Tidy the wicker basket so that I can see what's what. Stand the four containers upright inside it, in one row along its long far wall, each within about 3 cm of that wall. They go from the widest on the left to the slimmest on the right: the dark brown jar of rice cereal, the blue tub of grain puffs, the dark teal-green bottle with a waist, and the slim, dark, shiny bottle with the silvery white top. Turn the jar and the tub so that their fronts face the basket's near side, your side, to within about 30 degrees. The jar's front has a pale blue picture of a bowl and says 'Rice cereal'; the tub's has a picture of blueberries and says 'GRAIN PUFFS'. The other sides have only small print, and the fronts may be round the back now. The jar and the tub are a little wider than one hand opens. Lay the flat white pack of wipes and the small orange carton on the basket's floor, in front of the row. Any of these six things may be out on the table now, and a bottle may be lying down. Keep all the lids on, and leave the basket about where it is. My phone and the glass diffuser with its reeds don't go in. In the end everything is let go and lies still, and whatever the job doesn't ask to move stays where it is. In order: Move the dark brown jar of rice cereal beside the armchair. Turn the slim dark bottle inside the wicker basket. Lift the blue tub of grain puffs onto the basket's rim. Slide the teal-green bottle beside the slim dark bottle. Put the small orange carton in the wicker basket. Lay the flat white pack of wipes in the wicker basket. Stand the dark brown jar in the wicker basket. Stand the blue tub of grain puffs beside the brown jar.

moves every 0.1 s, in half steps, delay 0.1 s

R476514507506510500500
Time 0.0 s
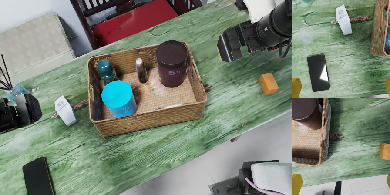C560 R545606339487590543596501527094 L411606300488590542595498531094

R451530513514522501500
R443534517518526501500
R443526525526534501500
R444518537532542504500
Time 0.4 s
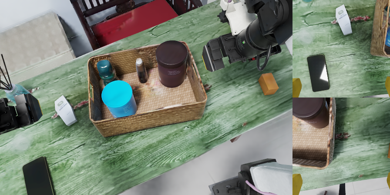C560 R536613338490590543597500524094 L411606300488590542595498531094

R444520537532542504500
R444522539534546506500
R444520541536550506500
R450516537534546506500
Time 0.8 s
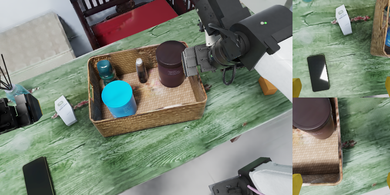C560 R525619340497585553599497511094 L411606300488590542595498531094

R448520539534548506500
R446526539534550506500
R448526533532544506500
R448530529532544506500
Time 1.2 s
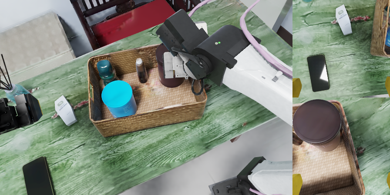C560 R514625343507579561600496494094 L411606300488590542595498531094

R450528527532544504500
R449528523530542504500
R455524522526536501500
R465508522526528503500
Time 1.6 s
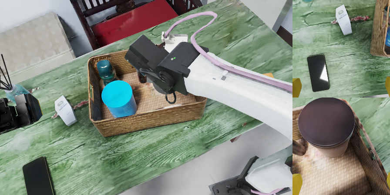C560 R505633344518573566597496478094 L411606300488590542595498531094

R471494520524522505500
R475492517520518503500
R477494515518514501500
R483498511514512499500
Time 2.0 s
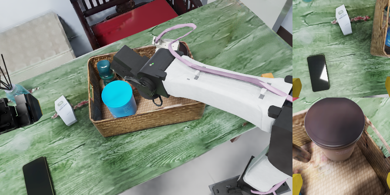C560 R499636346523569568595499469094 L411606300488590542595498531094

R488498507512510499500
R488496507512508499500
R488496507510508497500
R488498507510506497500
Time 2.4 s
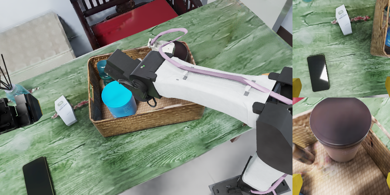C560 R496637347524568569594500466094 L411606300488590542595498531094

R494496506508506494500
R500494504508504494500
R502490504508504494500
R504490504508504494500
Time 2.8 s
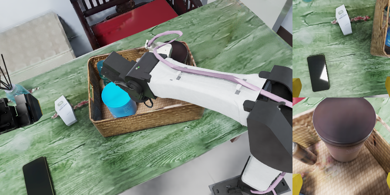C560 R495638347525567570594501465094 L411606300488590542595498531094

R502490504508504494500
R502492502506502494500
R502494502506502496500
R504496500
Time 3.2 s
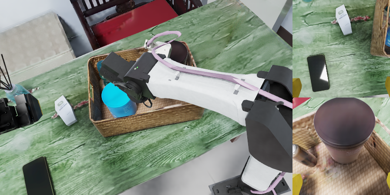C560 R495637347526565571593501464094 L411606300488590542595498531094

R504498500
hold
hold
hold
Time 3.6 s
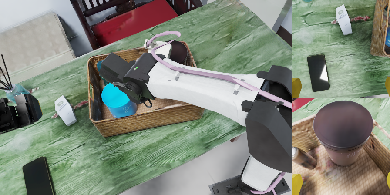C560 R495637348528564572593501464094 L411606300488590542595498531094

hold
R501520522500498502500
R504540546502496504500
R503554564504494504500
R508560569502496504500
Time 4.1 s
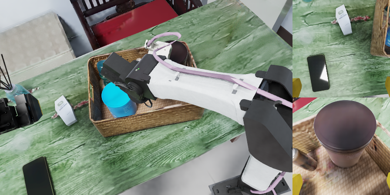C560 R496639350527563573593501464094 L411606300488590542595498531094

R503554560500494506500
R499544548500494506500
R498538540500494506500
R495526528498494506500
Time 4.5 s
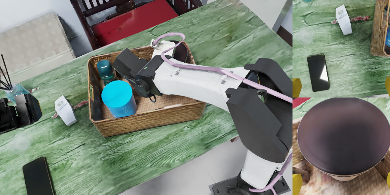C560 R499647358529562573593500464094 L411606300488590542595498531094

R499524524498494506500
R501522522496496506500
R505524520496498504500
R505524520496498504500
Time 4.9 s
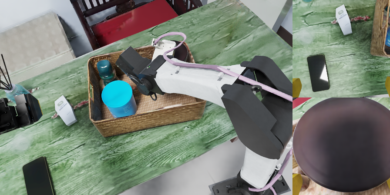C560 R499649361528562573593500464094 L411606300488590542595498531094

R503522516496496504500
R505520516496498504500
R509520517
R507520514
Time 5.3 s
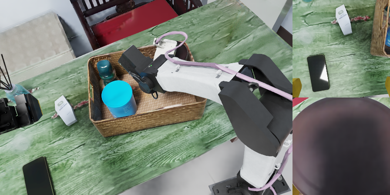C560 R501651363528562573593500464094 L411606300488590542595498531094

R505518512
R500514508496498504500
R498514506496498504500
R498514506496498504500
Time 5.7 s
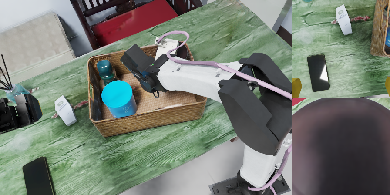C560 R502652364529562573593499463094 L411606300488590542595498531094

R498510506496498504500
R498508506
R498504504
R498502504
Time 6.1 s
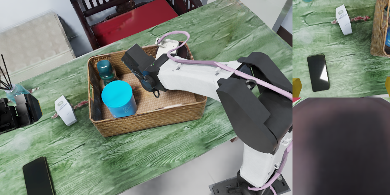C560 R502653364528564572593500464094 L411606300488590542595498531094

hold
hold
hold
hold
R500500500500500500477
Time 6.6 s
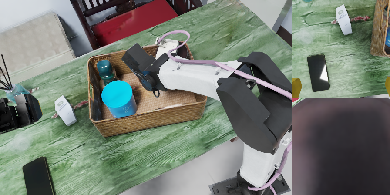C560 R501653364527564571593500464094 L411606300488590542595498531094

R500500500500500500477
R500500500500500500481
R500500500500500500481
R500500500500500500481
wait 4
R506488494496500496490
R511476487494500494490
R515448483490500491490
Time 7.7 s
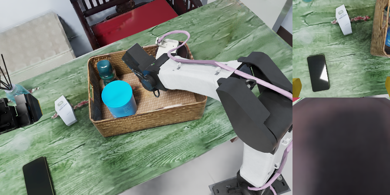C560 R501653364527565571593500464092 L411606300488590542595498531094

R517422477490500491490
R512402465490498491490
R506386454494496496490
R505388452498496498490
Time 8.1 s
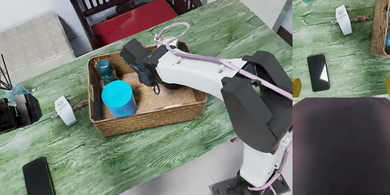C560 R503649361530570565594491466092 L411606300488590542595498531094

R499384444500492502490
R495388438500490502490
R496386434498488502490
R499404450502492502490
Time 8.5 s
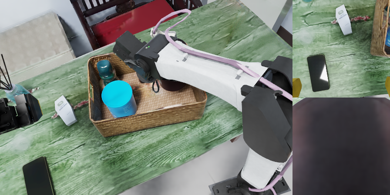C560 R501638354527574562595488472092 L411606300488590542595498531094

R502400454504488506490
R505396452506482506490
R501388452506478508490
R500376464513468513490
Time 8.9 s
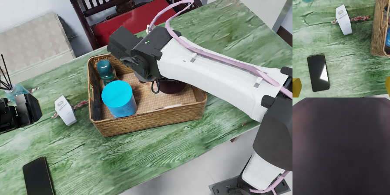C560 R499631348523576560597488478092 L411606300488590542595498531094

R505376480519460517490
R534390502525458515490
R551402521529456514490
R549426529528468509490
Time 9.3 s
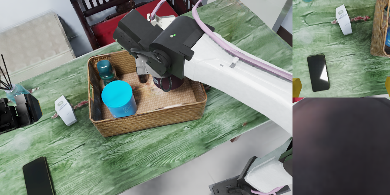C560 R501617344505576565600496498092 L411606300488590542595498531094

R544438538528472507490
R540446546530472510490
R549448551529470512490
R538438542529478514490
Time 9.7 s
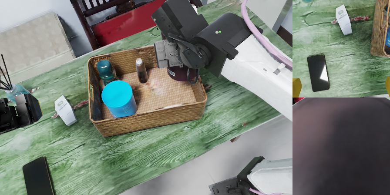C560 R512616349498574568600495509091 L411606300488590542595498531094

R530430544533476514490
R527432550533476514490
R543438556531476514490
R533436548532482510490
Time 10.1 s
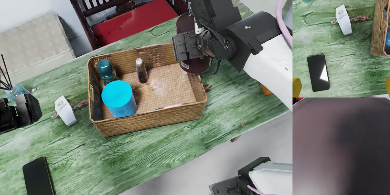C560 R523616355492572569599497515091 L411606300488590542595498531094

R523436549532478510490 L515504519508494502500
R521440555532474508490 L530508536516488507500
R532446568532472510490 L543512550522480509500
R523450559530478506490 L526500541522480509500
